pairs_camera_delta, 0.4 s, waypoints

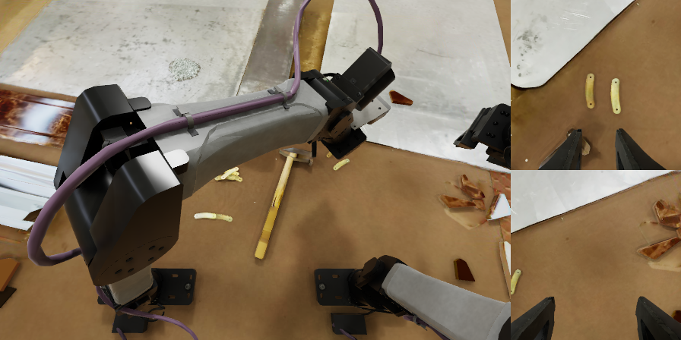R 411 -39 397, 21 11 97, 82 53 -23, 54. L 195 -73 491, 48 6 88, 51 79 -33, 22. Camera 562, 0 -39 -92

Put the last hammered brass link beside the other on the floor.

done
